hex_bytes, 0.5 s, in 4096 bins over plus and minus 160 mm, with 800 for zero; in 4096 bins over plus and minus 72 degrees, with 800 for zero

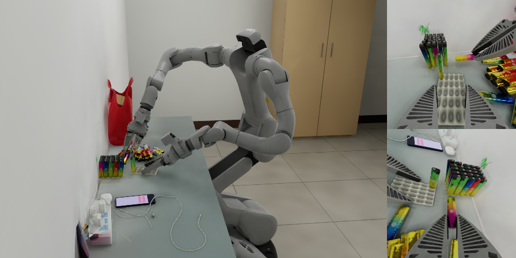R -323 774 1765, -31 75 -59, -94 -34 7, 19. L -226 807 1673, -85 52 9, 11 0 99, 65. Base. Camera 826, 0 34 94, 100 0 0

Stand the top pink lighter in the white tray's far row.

9BB7E56598037501F7E418008008008008008007DC800800800
